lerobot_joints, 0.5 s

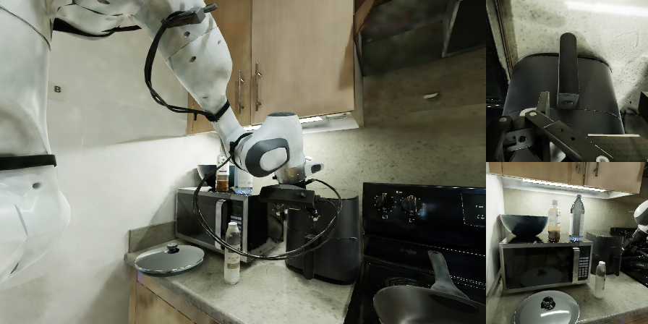R joints -44 0 26 -134 25 162 -34, 587 -188 221, 50 -3 -87, 7 100 1, 88. Camera -40 -298 377, 90 43 5, 43 -90 2
{"j1.pos": -43.9, "j2.pos": -0.3, "j3.pos": 26.2, "j4.pos": -134.4, "j5.pos": 25.3, "j6.pos": 162.2, "j7.pos": -34.2, "grip.pos": 100}

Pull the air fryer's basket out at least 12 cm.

{"j1.pos": -41.4, "j2.pos": 9.4, "j3.pos": 22.8, "j4.pos": -126.8, "j5.pos": 7.4, "j6.pos": 165.3, "j7.pos": -15.5, "grip.pos": 100}
